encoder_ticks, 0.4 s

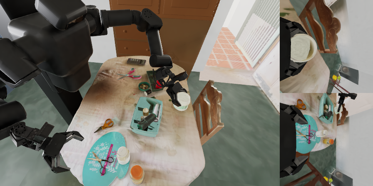R joints 53 -8 -42 -158 -23 47 30, 261 -338 144, 80 19 -57, 25 -97 2, 107. L joints 88 137 54 -95 105 -5 29, 598 160 74, 76 -22 -61, -29 -96 -1, 87. Camera 543 -421 695, -25 64 -73, 93 38 1
2654,1953,1566,251,1783,2584,2391,107,3047,3602,2658,972,3244,1992,2382,87

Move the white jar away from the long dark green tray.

2654,1953,1566,251,1783,2584,2391,107,3062,3627,2658,983,3251,1981,2394,47
